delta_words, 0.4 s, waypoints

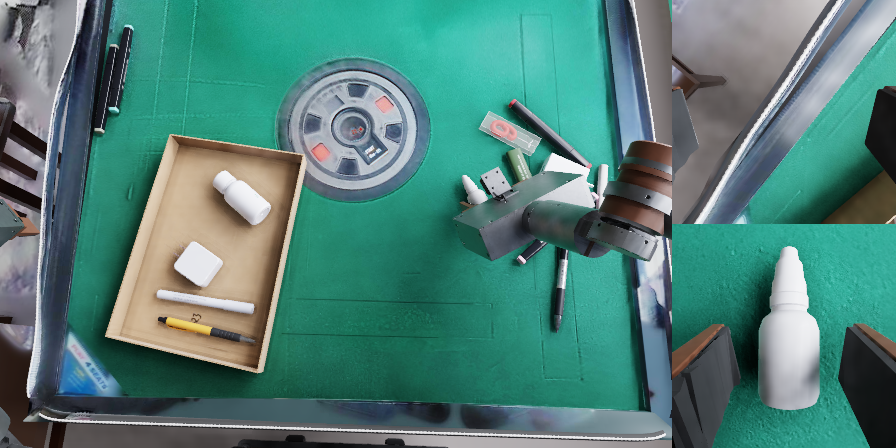R 191 730 208, -20 90 39, 89 0 46, 44. L -464 666 136, 0 96 26, 77 -17 61, 72. Camera 758, -3 97 24, 100 3 0

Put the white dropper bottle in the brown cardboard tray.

R down 7 away 2 tipaway 0 close 1 L down 2 near 1
